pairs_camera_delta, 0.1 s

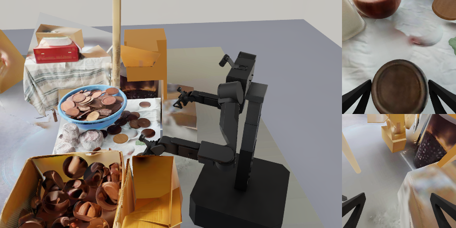R 46 -95 2521, -73 21 65, 41 -63 66, 99. L -148 228 1776, -67 46 59, 32 -54 78, 86. Base. Camera 1229, 0 -83 -56

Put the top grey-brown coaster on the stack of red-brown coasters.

R: position x=+0 y=+0 z=+0 rotation rx=+0.0 ry=+0.0 rz=+0.0 | L: position x=-1 y=-1 z=+0 rotation rx=+0.0 ry=-0.1 rz=+0.1 grip=+14
